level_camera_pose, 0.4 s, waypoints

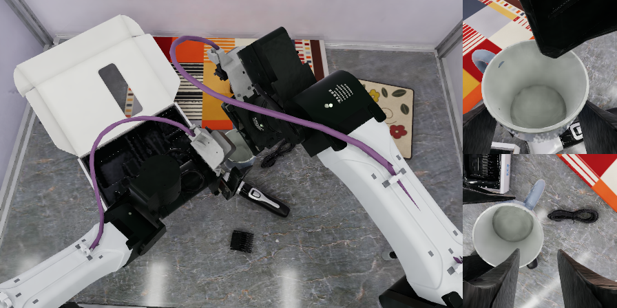R 42 527 236, -32 86 40, 77 0 63, 36. L 9 588 217, 75 19 63, 64 0 -77, 71. Camera 757, 0 94 35, 100 0 0
R510632309468586540577500563036 L502647304575519563564500423071

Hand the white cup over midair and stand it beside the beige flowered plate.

R510631309469586540578500562036 L503646305575520563565500424030
